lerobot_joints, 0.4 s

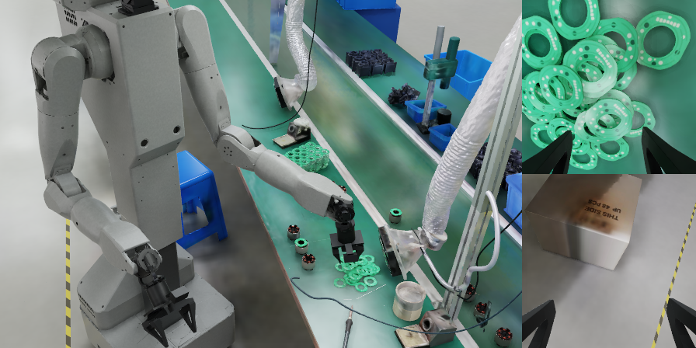R joints 5 -10 1 96 1 -37 0, 603 -291 156, 80 -9 -59, 3 -98 18, 89. L joints 22 3 11 -58 -83 37 68, 641 354 46, 11 11 -99, -65 -74 -15, 54. Torso joints -151. Base. Camera 1449 -777 1317, -61 56 -56, 67 74 0
{"right_j1.pos": 5.4, "right_j2.pos": -9.6, "right_j3.pos": 1.0, "right_j4.pos": 95.9, "right_j5.pos": 1.0, "right_j6.pos": -37.4, "right_j7.pos": -0.5, "right_grip.pos": 99, "left_j1.pos": 22.4, "left_j2.pos": 3.3, "left_j3.pos": 10.9, "left_j4.pos": -57.6, "left_j5.pos": -83.1, "left_j6.pos": 36.8, "left_j7.pos": 68.2, "left_grip.pos": 60, "t1.pos": -151.2, "forward.pos": 0.0, "left.pos": 0.0, "turn_left.pos": 0.0}

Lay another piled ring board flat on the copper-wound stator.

{"right_j1.pos": 5.4, "right_j2.pos": -9.6, "right_j3.pos": 1.0, "right_j4.pos": 95.9, "right_j5.pos": 1.0, "right_j6.pos": -37.4, "right_j7.pos": -0.5, "right_grip.pos": 99, "left_j1.pos": 22.7, "left_j2.pos": 3.1, "left_j3.pos": 11.2, "left_j4.pos": -56.1, "left_j5.pos": -82.6, "left_j6.pos": 36.8, "left_j7.pos": 66.9, "left_grip.pos": 61, "t1.pos": -151.2, "forward.pos": -0.1, "left.pos": 0.0, "turn_left.pos": 0.0}
